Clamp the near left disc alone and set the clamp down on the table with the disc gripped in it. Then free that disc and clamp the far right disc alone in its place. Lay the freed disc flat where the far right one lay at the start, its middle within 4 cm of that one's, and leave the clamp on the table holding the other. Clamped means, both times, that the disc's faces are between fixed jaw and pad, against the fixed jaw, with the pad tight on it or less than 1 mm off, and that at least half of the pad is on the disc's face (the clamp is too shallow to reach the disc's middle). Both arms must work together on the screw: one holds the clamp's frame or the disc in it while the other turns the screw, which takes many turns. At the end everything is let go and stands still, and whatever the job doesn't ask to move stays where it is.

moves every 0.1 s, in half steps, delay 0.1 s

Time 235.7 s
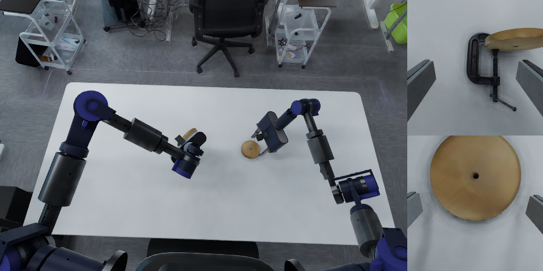C564 R563803383466594490471499596092e624748313 L477784373481588544573483566071e419667350

R502480500
R500478500
R500474500
R500470502
R502470502
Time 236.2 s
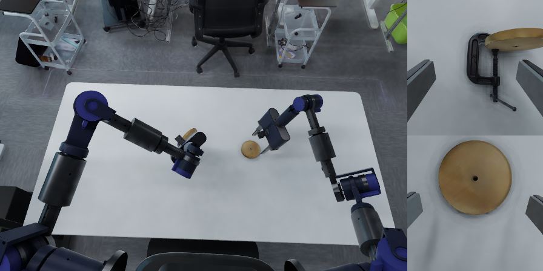C564 R563797383466594490471499596092e624746314 L477784373481588544573483566071e419667350

R502470502
R500480500
R498492500
hold
hold
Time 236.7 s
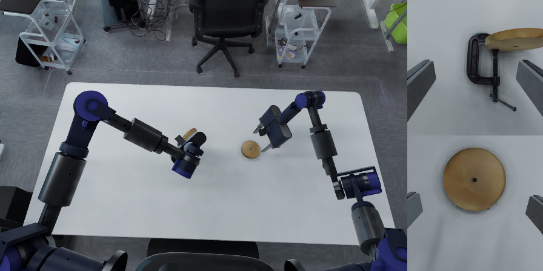C564 R563792383466594490471499596092e624745316 L477784373481588544573483566071e419667350

hold
hold
hold
hold
hold
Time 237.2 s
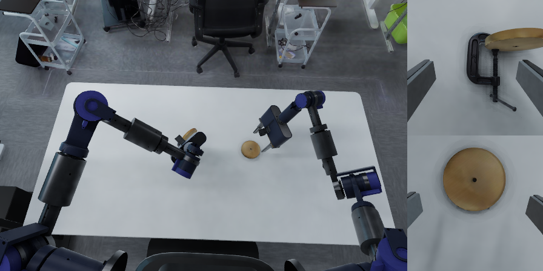C564 R563792383466594490471499596092e624745316 L477784373481588544573483566071e419667350

hold
hold
hold
hold
hold
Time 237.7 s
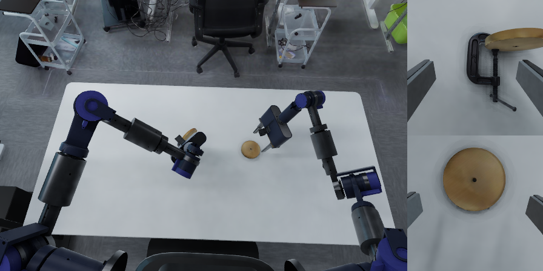C564 R563792383466594490471499596092e624745316 L477784373481588544573483566071e419667350

done
